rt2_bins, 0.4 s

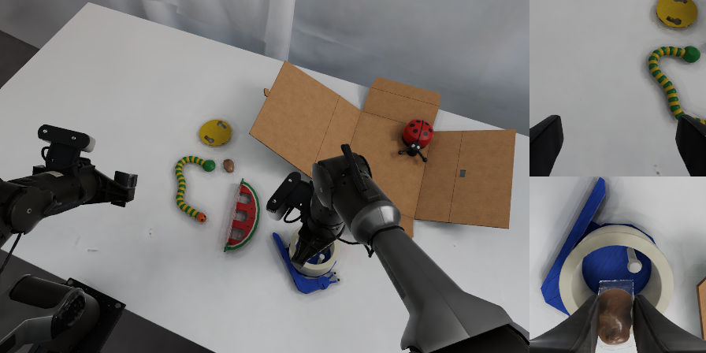R 284 -37 83, -1 2 -100, 98 -20 -1, 22. L 217 334 152, 63 11 -77, 16 -99 0, 81. Camera 26 -50 732, 45 20 -87, 41 -91 0

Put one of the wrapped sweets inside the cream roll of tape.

0 129 128 127 128 128 129 212 128 128 128 128 128 128 46
